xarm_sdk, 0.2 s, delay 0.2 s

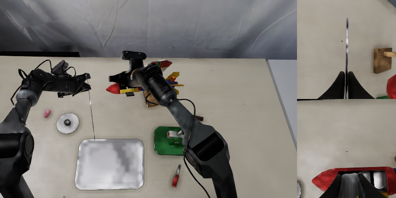R 476 40 203, 47 35 -81, 20 -94 -29, 18. L 480 201 139, 37 -54 -76, 15 -77 62, 2. Camera -4 -3 926, 48 -5 -88, -2 -100 4
right.set_servo_cartesian([475.7, 40.1, 202.9, -160.1, -30.8, 1.4])
right.set_gripper_position(154)
left.set_servo_cartesian([480.4, 200.9, 139.1, 140.5, -11.5, 20.6])
left.set_gripper_position(13)

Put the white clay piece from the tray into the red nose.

right.set_servo_cartesian([475.1, 45.6, 201.4, -159.4, -31.2, 1.0])
right.set_gripper_position(124)
left.set_servo_cartesian([480.4, 200.8, 139.2, 140.5, -11.5, 20.6])
left.set_gripper_position(0)
